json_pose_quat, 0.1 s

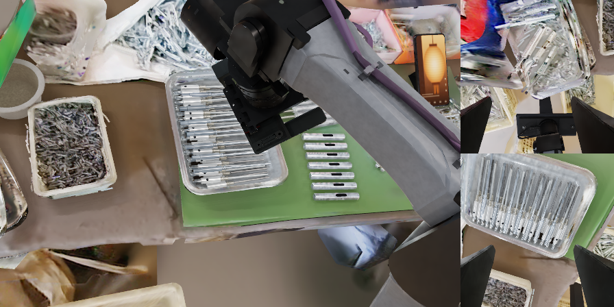R 329 -144 189, 35 -37 -86, -90 -39 -19, 86. L 278 354 296, 46 -1 -89, -1 -100 0, 87. Camera -3 10 703, 45 -20 -87, -9 -98 18
{"right": {"position": [0.329, -0.144, 0.189], "rotation": [0.056, 0.794, -0.548, 0.257], "gripper": 0.086}, "left": {"position": [0.278, 0.354, 0.296], "rotation": [0.002, 0.972, -0.007, 0.234], "gripper": 0.087}}

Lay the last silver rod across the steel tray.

{"right": {"position": [0.332, -0.146, 0.201], "rotation": [0.049, 0.795, -0.541, 0.270], "gripper": 0.087}, "left": {"rotation": [0.002, 0.972, -0.007, 0.235]}}
